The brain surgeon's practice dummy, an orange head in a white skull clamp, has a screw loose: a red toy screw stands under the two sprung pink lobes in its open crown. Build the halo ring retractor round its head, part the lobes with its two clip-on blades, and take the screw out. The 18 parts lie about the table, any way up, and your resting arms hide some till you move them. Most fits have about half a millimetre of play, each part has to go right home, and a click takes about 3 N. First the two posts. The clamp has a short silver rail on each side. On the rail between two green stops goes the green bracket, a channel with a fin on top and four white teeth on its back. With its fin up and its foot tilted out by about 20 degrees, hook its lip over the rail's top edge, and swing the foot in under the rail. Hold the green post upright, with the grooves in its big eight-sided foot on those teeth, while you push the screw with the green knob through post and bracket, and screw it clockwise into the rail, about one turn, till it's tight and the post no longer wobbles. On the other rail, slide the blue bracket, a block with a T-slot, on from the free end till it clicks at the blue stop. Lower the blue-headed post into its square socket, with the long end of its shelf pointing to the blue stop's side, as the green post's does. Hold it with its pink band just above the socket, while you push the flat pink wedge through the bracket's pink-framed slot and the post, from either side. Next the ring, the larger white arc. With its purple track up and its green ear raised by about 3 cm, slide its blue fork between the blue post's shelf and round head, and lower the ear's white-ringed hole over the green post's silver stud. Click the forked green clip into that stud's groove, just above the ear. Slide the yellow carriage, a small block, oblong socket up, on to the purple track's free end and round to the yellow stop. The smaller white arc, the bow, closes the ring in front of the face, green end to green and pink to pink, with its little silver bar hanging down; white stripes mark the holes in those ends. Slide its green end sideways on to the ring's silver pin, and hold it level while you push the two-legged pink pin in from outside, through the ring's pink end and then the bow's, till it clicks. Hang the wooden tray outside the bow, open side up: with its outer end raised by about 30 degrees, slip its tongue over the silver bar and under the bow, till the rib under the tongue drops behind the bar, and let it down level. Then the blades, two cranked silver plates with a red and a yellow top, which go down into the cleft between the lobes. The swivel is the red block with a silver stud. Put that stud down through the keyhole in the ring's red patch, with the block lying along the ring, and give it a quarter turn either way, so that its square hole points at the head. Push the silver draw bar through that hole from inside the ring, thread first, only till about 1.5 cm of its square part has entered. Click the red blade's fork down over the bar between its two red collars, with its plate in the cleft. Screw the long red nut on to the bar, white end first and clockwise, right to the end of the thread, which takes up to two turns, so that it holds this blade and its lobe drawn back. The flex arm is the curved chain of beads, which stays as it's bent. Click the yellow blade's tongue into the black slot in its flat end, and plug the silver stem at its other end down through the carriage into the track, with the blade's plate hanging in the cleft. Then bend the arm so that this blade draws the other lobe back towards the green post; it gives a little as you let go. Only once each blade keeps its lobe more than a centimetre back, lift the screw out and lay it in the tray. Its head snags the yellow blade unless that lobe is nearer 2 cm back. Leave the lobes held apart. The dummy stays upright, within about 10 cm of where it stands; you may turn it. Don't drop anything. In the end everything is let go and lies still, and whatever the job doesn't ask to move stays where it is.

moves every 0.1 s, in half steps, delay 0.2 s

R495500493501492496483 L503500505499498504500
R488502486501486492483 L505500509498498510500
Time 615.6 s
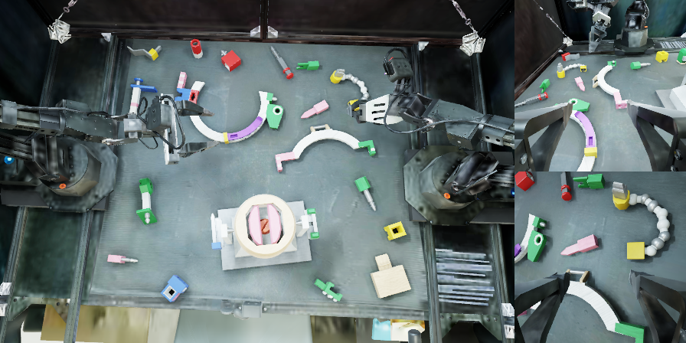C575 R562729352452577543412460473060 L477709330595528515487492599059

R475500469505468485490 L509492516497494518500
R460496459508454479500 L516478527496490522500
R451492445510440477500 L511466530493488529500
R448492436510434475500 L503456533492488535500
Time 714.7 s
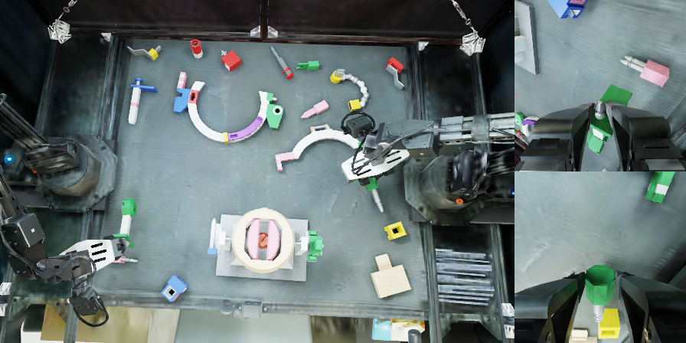C575 R571739305510598482405504469028 L428727265538590523588458520012

R529490414459556465490 L625398503485490516490
R527486415460556461490 L621398519484494511490
R523480415458556458490 L619398528482498509490
R516472418459556456490 L614396544483502505490
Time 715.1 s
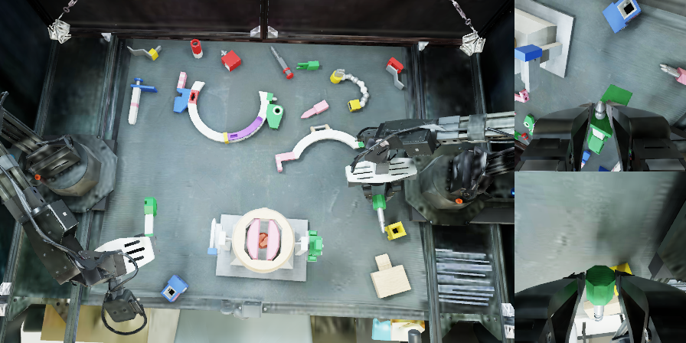C575 R574737293517590460401516495028 L446713265527594520591468526012

R510466420459554456490 L611394553482504501490
R503460425457554454490 L600394566482504497490
R498456429457552454490 L595392573483506493490
R488450437455552452490 L597408561477510490490
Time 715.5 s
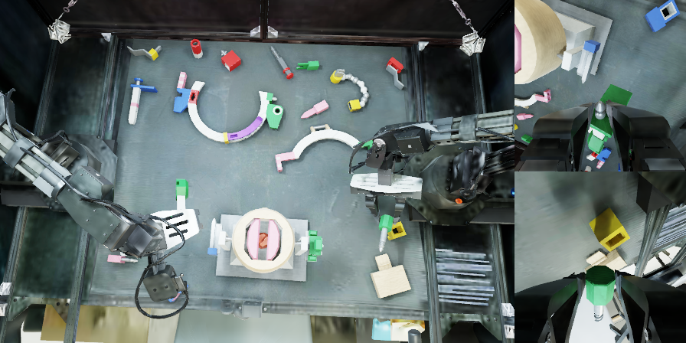C575 R576732280520573434412542520028 L465696274522597511593476527012

R481446442455550452490 L600422545472512487490
R474442451454548450490 L619452506460514485490
R470442460454546450490 L634472474452514484490
R471452471453546451490 L650482465445514476490
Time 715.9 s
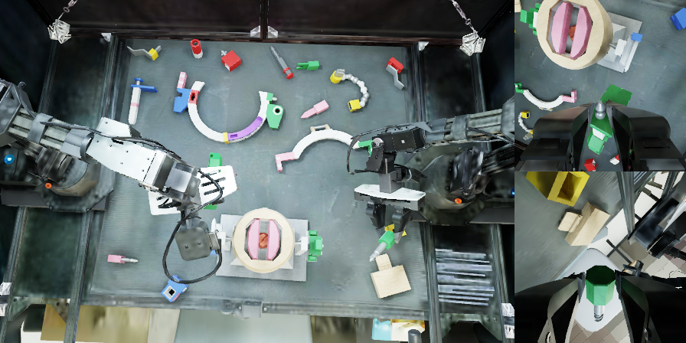C575 R573723268513546412439574529028 L485683284526596494594476525012

R475462478453546453490 L655480470444512472490
R485480483453548451490 L660468491443506466490
R494496487452548449490 L659462507446502462490
R505512493459546454490 L643470506447498467490
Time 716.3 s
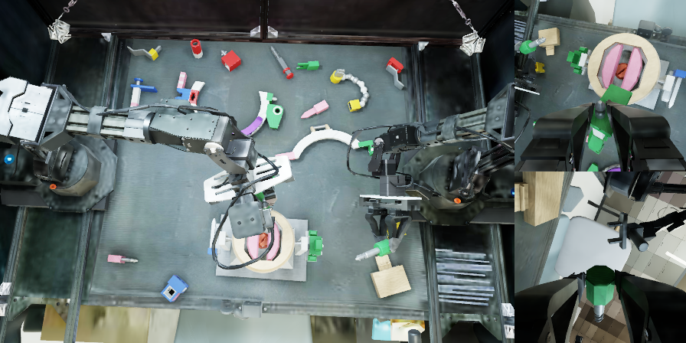C575 R569717264497520402469593520028 L511684280534586463593474526012

R513518498464544459490 L626478499448494473490
R512516502475534467490 L598506458445494489490
R512510502482526473490 L580530424443496500490
R508502501491516484490 L557542404443498511490
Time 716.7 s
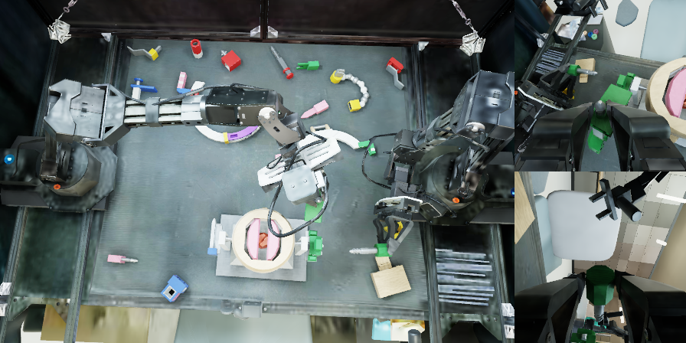C575 R570720263477504403492599506028 L532686282545570444589473537012

R506498499493508491490 L546542398445498515490
R506496499495504495490 L529522412458500511490
R506496499495502495490 L518504428469500505490
R506496499495502495490 L510474455480500497490
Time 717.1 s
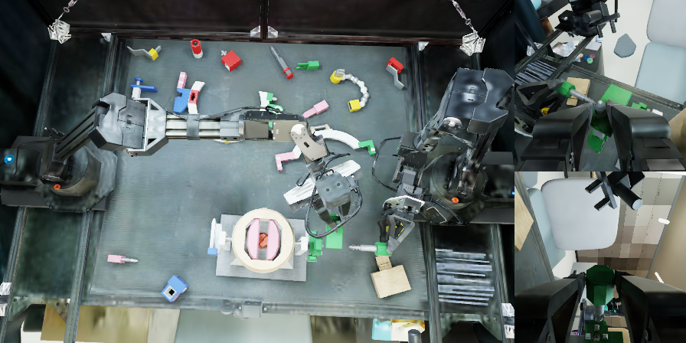C575 R571721264469502405499600502028 L543702269540554426589498546012

R506496499497502495490 L505460472489500494490
R506496499 L503454482493502491490
R506494499 L501452482495502491490
R506494499 L501454484495502491490
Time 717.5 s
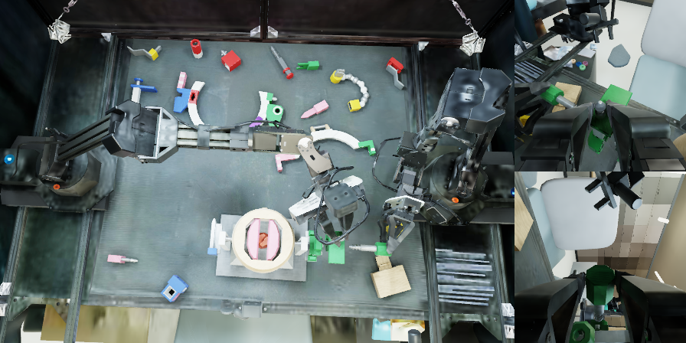C575 R571721264469502405500600502028 L544705266539550423588503547012

R506494499 L499452484495502491490
R506496499 L501454484495502491490
R504496499 L501454484495502491490
R504496499 L499456484495502491490
R506496499 L499454484495502491490
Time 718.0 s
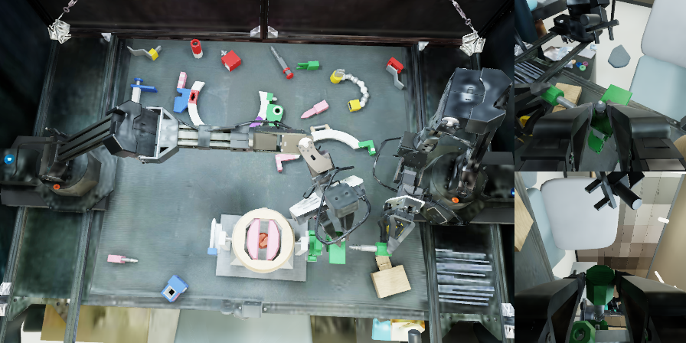C575 R571721264468502405500600502028 L544705265539550423588504547012

R506496499 L499452484495502491490
R506496499 L499452484495502491490
R506496499 L499452484498502489490
R506496499 L499454484497502491490
R506496499 L499452484496502489490
R506496499 L499454484496502489490
R506496499 L499454484495502491490
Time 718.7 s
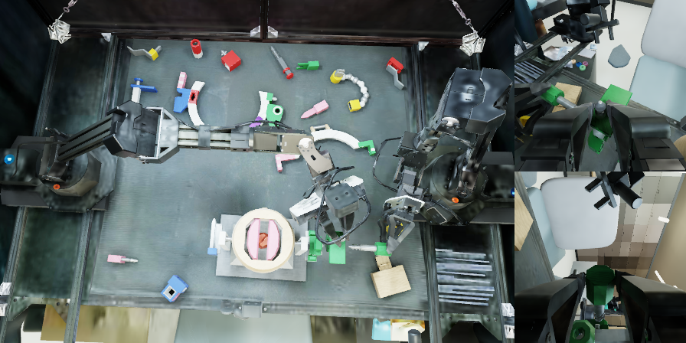C575 R571721264468502405500600502028 L544705265539550423588504547012

R502496500 L497456483497502491490
R502498500 L497456483497502491490
L497456483497502491490
L497454483495502491490
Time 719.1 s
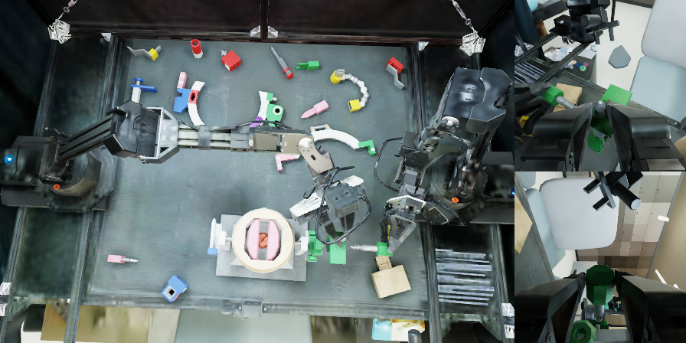C575 R571721264468502405501600501028 L545705265539550423588503547012

L497454483495502491490
L497454483495502491490
L497456483497502491490
L497456483497502491490
L493456483495502491490
L487456482493502493490
L481452483491504492490
L479442482491504490490
L484430485494502489490
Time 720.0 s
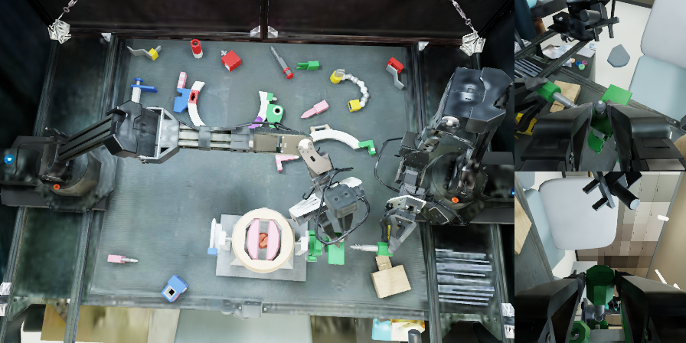C575 R571721264468501405501600501028 L543708265538550422588506547012

L490430486496502487490
L494432487496502487490
L494432487496502487490
L494432487496502487490
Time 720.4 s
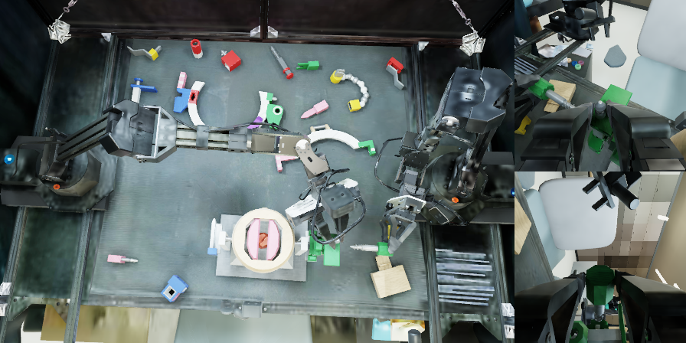C575 R571721264468501405501600501028 L542708265537549421588507546012

L496432487496502487490
L496434487496502487490
L496432487496502487490
L496432487496502487490
L496432487496502487490
L496432487496502487490
L496432487496502487490
L496432487496502487490
L496432487496502487490
L496442489498502487490
L498464489497502491490
L499484494
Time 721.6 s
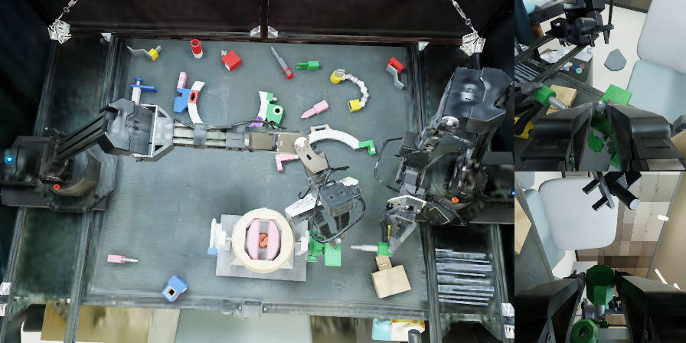C575 R572721264468501405501600501028 L542703264539547421589505546012

L499492492
L499494496
L499496494
L499496496
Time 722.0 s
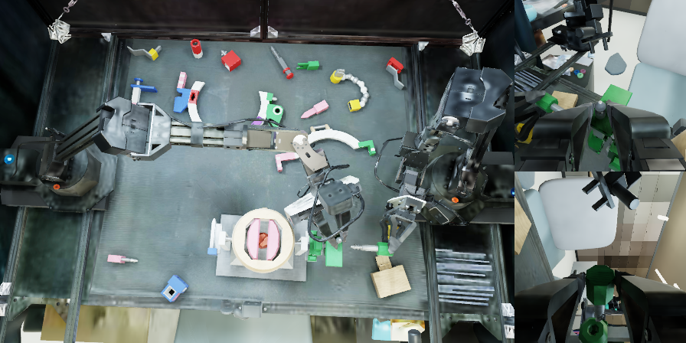C575 R572721264468501405501600501028 L542700264539545420589503546012

L499496494
L499496496
L499496496
L499496496
L497494491
L498492489
L500492490
L500492490
L499494494
L500496498
L500494498
L500494498
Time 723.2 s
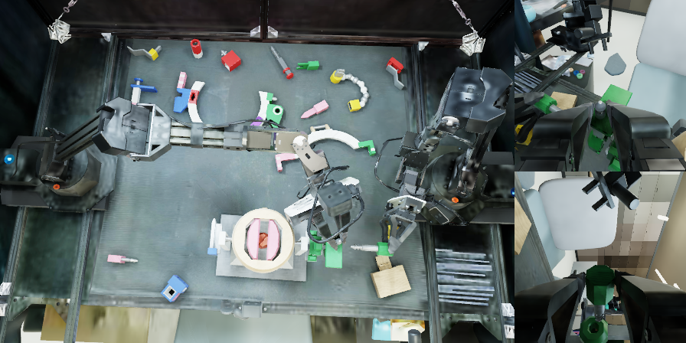C575 R572721264468501405501600501028 L541700263539545420589503545012

L500494498
L500494498
L500494498
L500494498
L500496498
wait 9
L496498499
L492496499500498500490
L488500500
L486508502502498502490
L489512502
L494514501
